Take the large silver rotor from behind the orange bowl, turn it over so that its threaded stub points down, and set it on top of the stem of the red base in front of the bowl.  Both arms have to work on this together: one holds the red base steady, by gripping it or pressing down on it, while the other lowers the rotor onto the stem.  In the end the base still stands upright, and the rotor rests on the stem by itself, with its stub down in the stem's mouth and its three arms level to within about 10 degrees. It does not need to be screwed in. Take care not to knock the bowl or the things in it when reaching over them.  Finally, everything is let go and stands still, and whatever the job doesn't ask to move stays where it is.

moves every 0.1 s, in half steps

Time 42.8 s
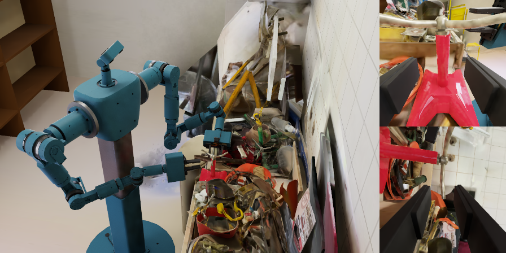C534 R516798609598498520495401514025e373817568 L536807634484518403401501516051e479820702 E521548

hold
hold
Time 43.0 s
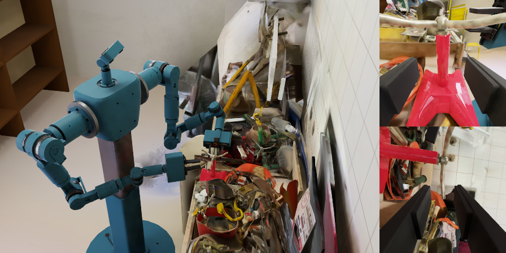C534 R516798609598498520495401514025e373817568 L536807634484518403401501516051e479820702 E521548

hold
hold
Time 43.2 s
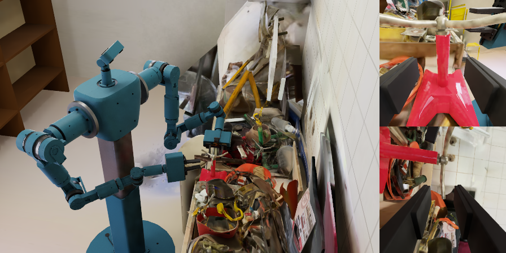C534 R516798609598498520495401514025e373817568 L536807634484518403401501516051e479820702 E521548

hold
hold
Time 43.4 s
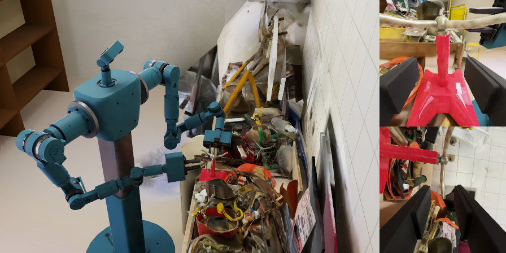C534 R516798609598498520495401514025e373817568 L536807634484518403401501516051e479820702 E521548

done
